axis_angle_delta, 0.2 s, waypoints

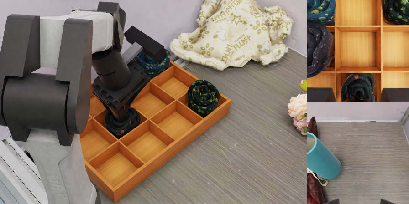R 329 -302 216, 72 0 -70, 0 -100 0, 74. L 227 482 57, 34 0 -94, 0 -100 0, 22. Camera -121 2 701, 48 51 -72, 73 -68 1

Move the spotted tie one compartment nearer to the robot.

right rotation: -0.07 0.97 -0.22 0.1
left position: 0.0 0.0 -0.1; gripper: 3.7
